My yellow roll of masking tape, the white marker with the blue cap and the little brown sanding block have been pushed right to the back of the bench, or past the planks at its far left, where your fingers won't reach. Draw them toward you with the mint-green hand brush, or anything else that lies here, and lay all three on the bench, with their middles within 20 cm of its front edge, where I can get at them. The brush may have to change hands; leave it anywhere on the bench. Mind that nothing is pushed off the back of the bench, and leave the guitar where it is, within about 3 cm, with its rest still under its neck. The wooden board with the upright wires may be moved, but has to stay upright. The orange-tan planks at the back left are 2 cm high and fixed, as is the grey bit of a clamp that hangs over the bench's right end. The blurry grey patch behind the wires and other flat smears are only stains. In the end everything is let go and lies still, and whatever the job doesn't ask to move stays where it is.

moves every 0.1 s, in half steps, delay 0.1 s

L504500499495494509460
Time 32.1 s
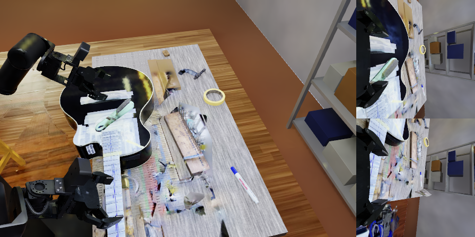C547 R461672334577558529535500406108e352665291 L438671444582556506507499400107e324667436

L507500498491488518460
L525484496485478524460
L522496510482468543479e617478647
L522494510473462556493e603408756
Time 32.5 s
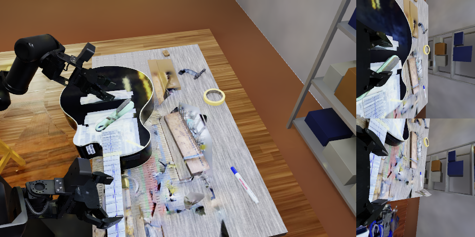C547 R461672334577558529535500406108e352665291 L441672440577563507514495401062e335666443

L516496514467454573500e614330824
L498524529463444595500e637260833
L477556551467438616500e647238775
L468572576475430623500e645244699
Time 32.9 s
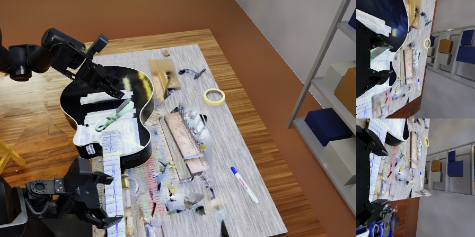C547 R461672334577558529535500406108e352665291 L450663428566575494520475405061e351651472

L473566597485426618500e630272628
L487544595489430600500e611316570
L504518572487438583500e597360531
L516510544489452560500e577410505
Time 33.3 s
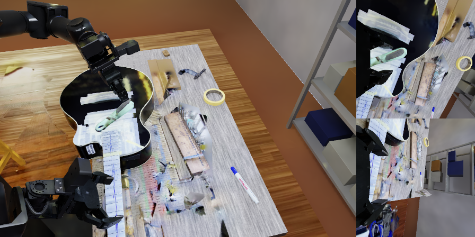C547 R461672334577558529535500406108e352665291 L446672436510599494563489423061e371624490

L525508524490468539500
L513520505491484524500
L507526505495490513500
L499518502498496506500
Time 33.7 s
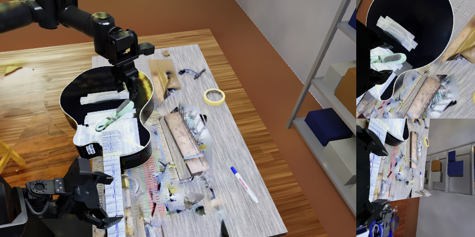C547 R461672334577558529535500406108e352665291 L449674439492599489575499434061e380616489

L497508501
hold
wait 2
L499512497496498505500
L497522497490498509500
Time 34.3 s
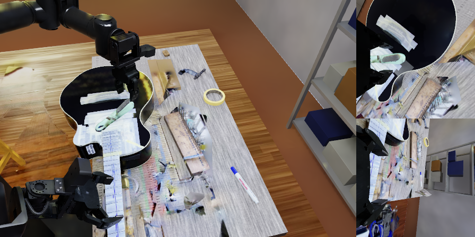C547 R461672334577558529535500406108e352665291 L449676439489599487576500436061e381617489

L496538499487498512500
L496550501484498515500
L496548499487498512500
L499540502494498506500
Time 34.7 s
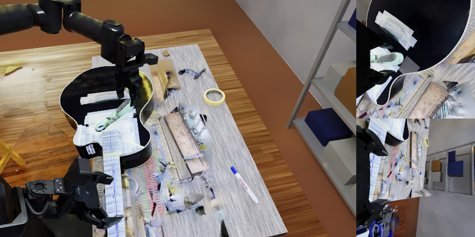C547 R461672334577558529535500406108e352665291 L449685439481595477577500436061e382620487

L500524500
L500516500
L501506498
hold
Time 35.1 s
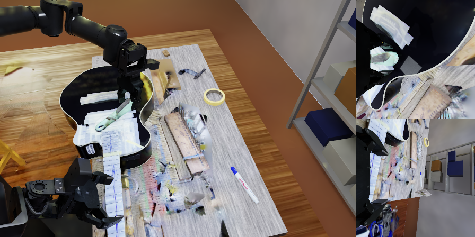C547 R461672334577558529535500406108e352665291 L449688439480595476577500436061e382621486

hold
hold
L500502500502500501460
L500500500502500501460
L500500500500500500460
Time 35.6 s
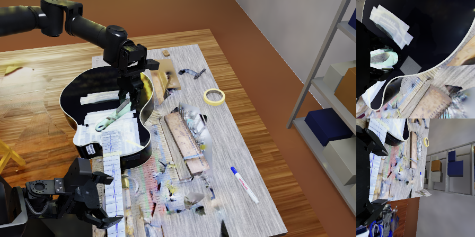C547 R461672334577558529535500406108e352665291 L449688438480595476577500436046e382621486

L502496501500498500460
L499496502500498500460
L500496500500500500460
hold
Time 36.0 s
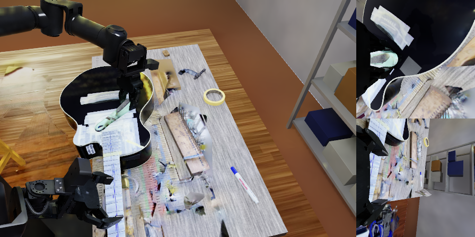C547 R461672334577558529535500406108e352665291 L448688439480595476577501437042e382621486

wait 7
L502474501501500496490
L502448501502502494490
L530424517514506479490
L557418531523510466490
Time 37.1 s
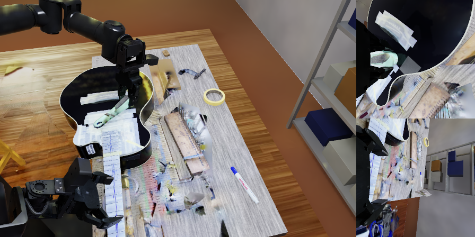C547 R461672334577558529535500406108e352665291 L450679440485597481576499435042e382618488

L571420539526512458490
L574432542528512457490
L576438543528512457490
L577438541528514459490
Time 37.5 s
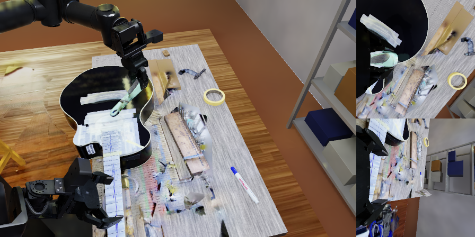C547 R461672334577558529535500406108e352665291 L466665449515599502568491427042e383612489

L581446542530514460490e508464503
L585452541528512459490e508468501
L586464544530512460490
L591472542530512460490
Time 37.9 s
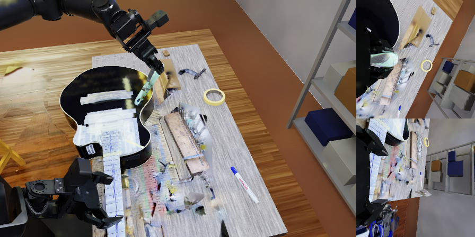C547 R461672334577558529535500406108e352665291 L484654458546587519557488419042e385607489

L595484537529512462490
L599492538529512462490
L605504538527512461490
L608516537526512463490
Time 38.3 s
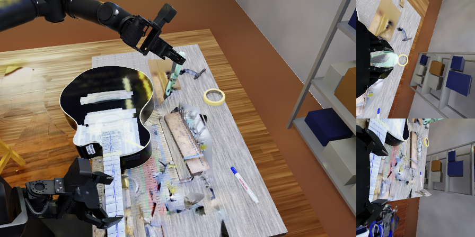C547 R461672334577558529535500406108e352665291 L507650466572562530545490411042e390610485

L610526538528512463490e538548459
L612528538529510462490e543558445
L590542535522508470490
L570550530520506475490
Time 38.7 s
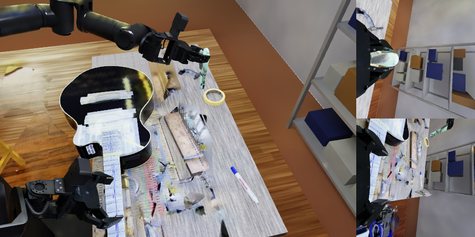C547 R461672334577558529535500406108e352665291 L530653473589533532535497406042e397618476

L533550520512502485490
L504550508
L497526503
L499510497
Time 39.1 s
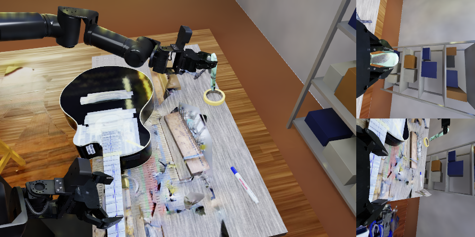C547 R461672334577558529535500406108e352665291 L534660475591526533534499406042e401623470

hold
hold
hold
hold
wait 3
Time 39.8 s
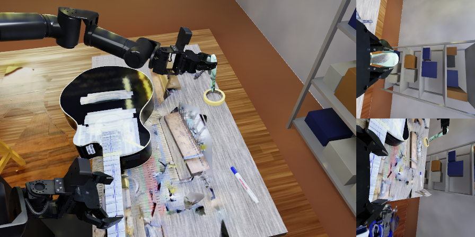C547 R461672334577558529535500406108e352665291 L534661475591526533534500406042e401624469

hold
L502512501
L502526501
L500546500501500503490
L499558502
L499548502499500504490
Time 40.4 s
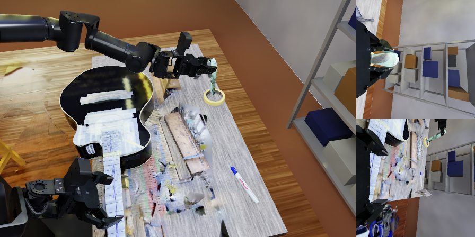C547 R461672334577558529535500406108e352665291 L535668475591526532533500406042e402626466

L499534502
L490514498
L481506493
L458500487499500504490
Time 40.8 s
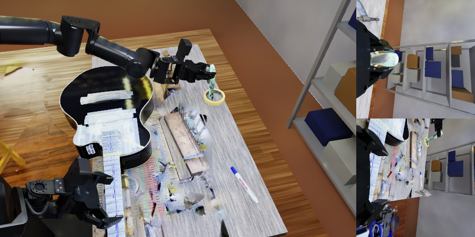C547 R461672334577558529535500406108e352665291 L533673475591527532534500406042e401628466

L441500476497500508490
L430502470496502511490
L429504466496502511490
L428504465497502509490e444508542
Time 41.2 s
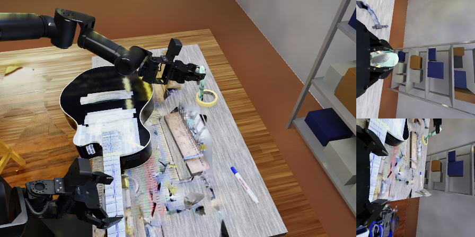C547 R461672334577558529535500406108e352665291 L519672471588533533535501406042e392627476

L427504467495502507490e445510535
L436504472494502504490
L447504476498502506490
L464500483
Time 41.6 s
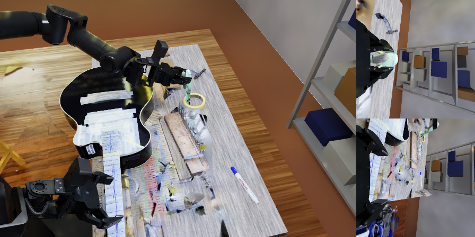C547 R461672334577558529535500406108e352665291 L507673465587537531534500406042e384627482

L476500489
L489502496
L496502499
hold
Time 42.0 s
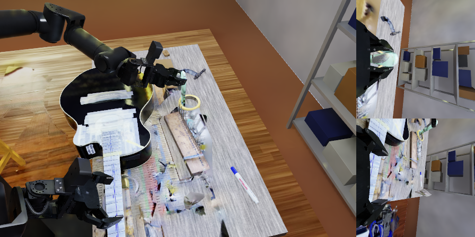C547 R461672334577558529535500406108e352665291 L504673464587538531533500406042e382626484

hold
L509476503
L519452507
L520434552508502501490
L511436591516504502490
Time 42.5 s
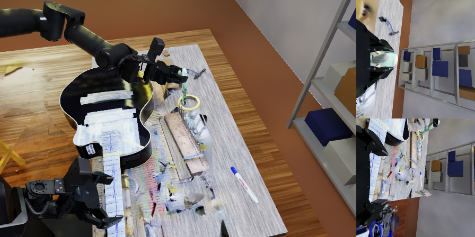C547 R461672334577558529535500406108e352665291 L506667467587539530531503405042e381623486

L497460625520502503490
L487482629520504503490
L479498635521502506490e458488523
L477498634521502506490e462494518
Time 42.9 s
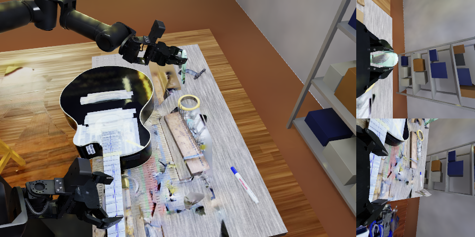C547 R461672334577558529535500406108e352665291 L504662492587537533528518406042e375617491

L478498632519502505490
L476500636519502505490
L477498634519502505490
L476496636522502504490
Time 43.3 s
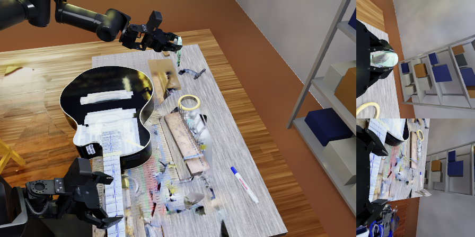C547 R461672334577558529535500406108e352665291 L499663518587535535523532408042e370615494

L479496635522504504490
L476498636521502506490
L479508616518500504490
L485520595514500503490e528530481
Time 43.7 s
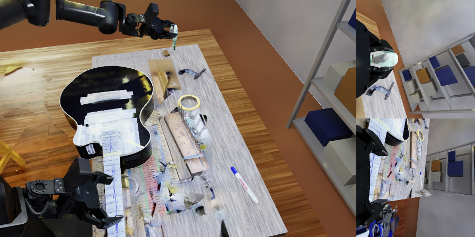C547 R461672334577558529535500406108e352665291 L496663541587533536519545413042e370616493

L492530552508500503490e525534479
L492534523
L499518502
L500506500
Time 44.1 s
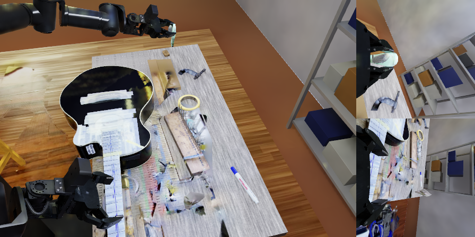C547 R461672334577558529535500406108e352665291 L494668550587532537518550415042e375620490

hold
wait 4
L491510495500508500490
L483518488501518498490
L482538496502512501490
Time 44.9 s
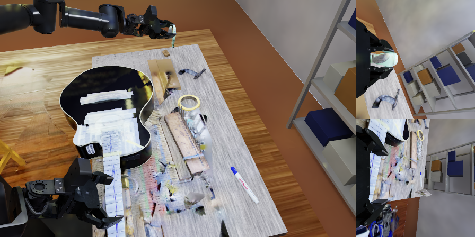C547 R461672334577558529535500406108e352665291 L493669548590531531513549414042e375622489

L487552502
L496544494
L496532499
L489514500
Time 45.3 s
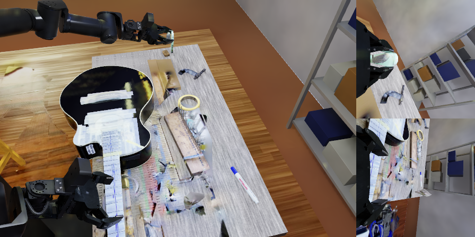C547 R461672334577558529535500406108e352665291 L492677548590531530512550414042e375625488

L482506498
L461502496
L446504491499500504490
L432508488498500506490
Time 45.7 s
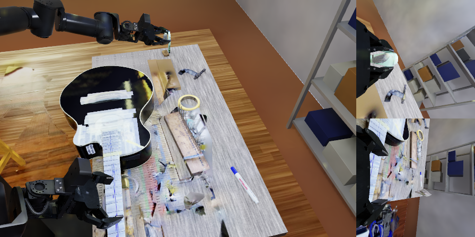C547 R461672334577558529535500406108e352665291 L485677548590532531512550414042e368623491

L429506485
L427510484
L429510485499500504490
L429510485
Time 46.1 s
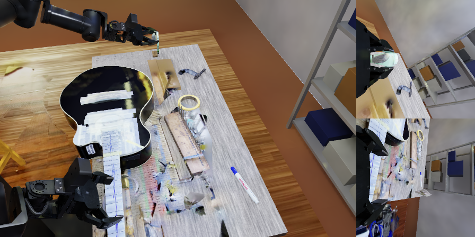C547 R461672334577558529535500406108e352665291 L470677546589533532512550414042e354616496

L427506484
L426508486
L426510488
L426510488
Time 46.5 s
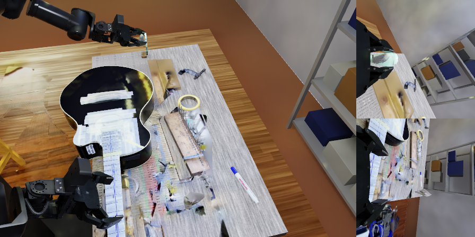C547 R461672334577558529535500406108e352665291 L458676545589533531512550414042e345610498

L424510487
L426508488
L426510488
L425508490
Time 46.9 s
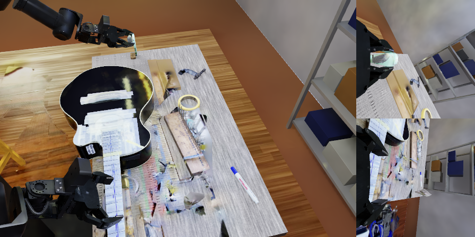C547 R461672334577558529535500406108e352665291 L442676542589533531511550414042e336602499

L423510489
L433508491
L443508492
L462506493
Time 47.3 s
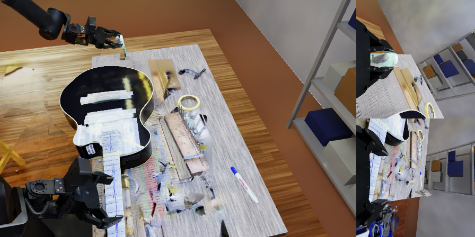C547 R461672334577558529535500406108e352665291 L429677541589533531511550414042e333597498

L476506496e504488501
L489504496e508492501
L494506500
L497504501
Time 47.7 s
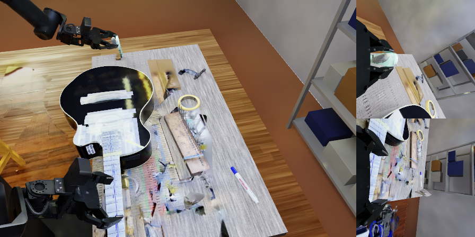C547 R461672334577558529535500406108e352665291 L426678540589534531511550414042e332595498

hold
hold
hold
R499496508496494492460 L510476502
R499490515493486483460 L520452503
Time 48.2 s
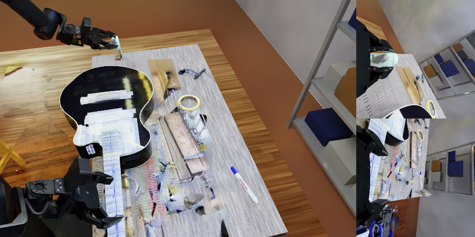C547 R462670335578555529536498407101e351663287 L426677540588535531511550414042e332592498

R493492525490474475460 L525406503490508503490
R490492535486468469477 L522380497478514507490
R486496538484466469490e500426394 L520366490472516507490
R488494540484466467500e514434409 L522376470464520510490
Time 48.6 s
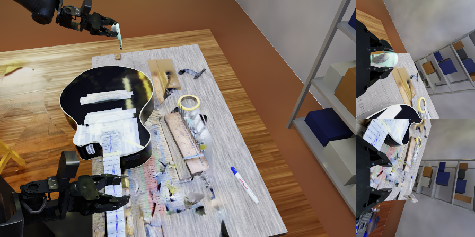C547 R462665341582538542552480417059e348653270 L429656540588543518501536407042e328579495

R490494535483466464500 L531408439459524513490
R489494536484466467500 L542434413457524512490
R491492535483466466500 L548466390457524514490
R493488536483466464500 L551478382459524513490
